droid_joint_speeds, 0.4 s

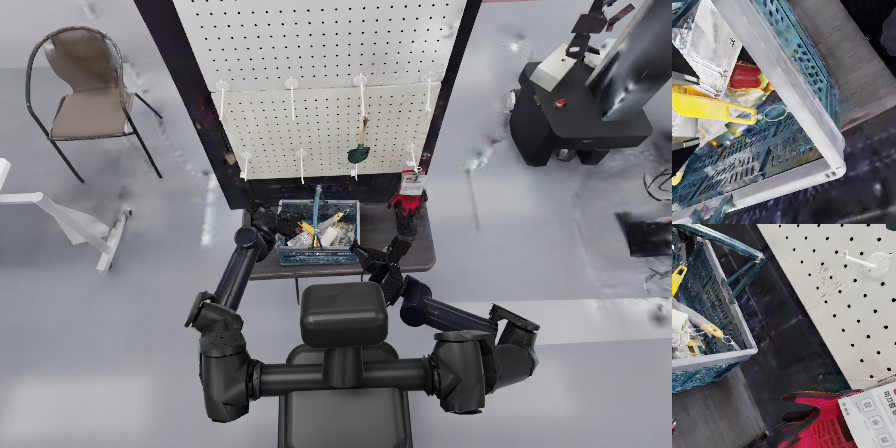R joints -15 -48 59 -128 -74 -13 -58, 431 -93 273, 88 18 -45, -8 -86 -50, 107. L joints -31 22 -29 -72 128 18 62, 562 139 152, 35 -36 -86, 73 -47 49, 39. Camera -81 -1 1400, 46 1 -89, -2 -100 -2

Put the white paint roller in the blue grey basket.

[0.00, 0.00, 0.00, 0.00, 0.00, 0.00, 0.00, 0.00, 0.56, 0.56, 0.17, -1.35, -0.32, -0.13, 0.16, 0.27]
